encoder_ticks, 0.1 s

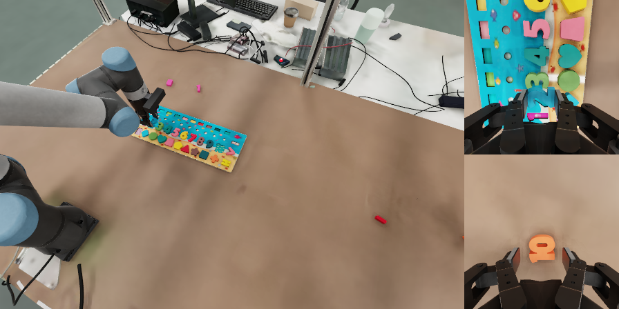R joints -208 -66 110 -135 -90 38, 552 -673 38, 0 0 -100, -91 -41 0, 55. L joints -200 -77 126 -139 -90 67, 472 507 61, 0 0 -100, -100 -6 0, 33. Camera 156 -2 760, 40 20 -89, 44 -90 0
-315,1300,3304,512,1022,2482,55,-223,1170,3481,469,1024,2806,33

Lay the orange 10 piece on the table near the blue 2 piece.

-315,1314,3312,492,1022,2482,55,-322,1151,3493,476,1024,2712,0
